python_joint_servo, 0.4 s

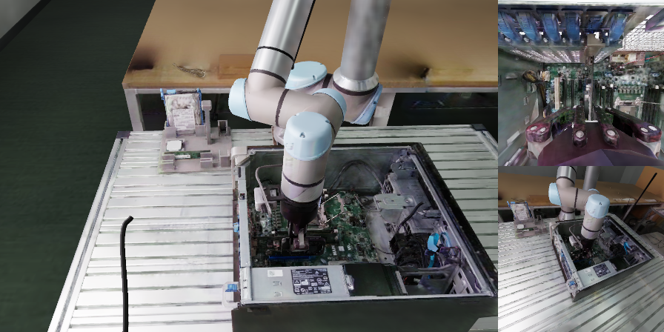R joints 64 -84 125 -131 -90 -117, 456 -70 73, -1 0 -100, -100 -2 1, 16. Camera 981 -187 764, -75 3 -66, 3 100 0
arm.servo_j([1.124, -1.458, 2.179, -2.290, -1.569, -2.037])
arm.gripper.move(0.016)

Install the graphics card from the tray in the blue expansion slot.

arm.servo_j([1.124, -1.447, 2.185, -2.306, -1.570, -2.037])
arm.gripper.move(0.000)
